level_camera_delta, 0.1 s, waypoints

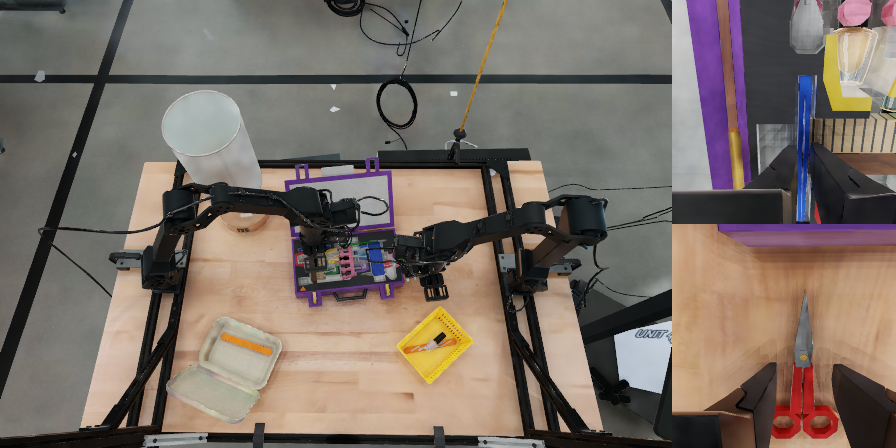R 227 1040 324, -1 100 0, -11 0 99, 27. L -67 1006 386, 1 100 0, 11 0 -99, 5. Camera 1055, -1 91 41, 100 1 0

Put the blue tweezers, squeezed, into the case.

R501506500500500499501 L500501500500500500495
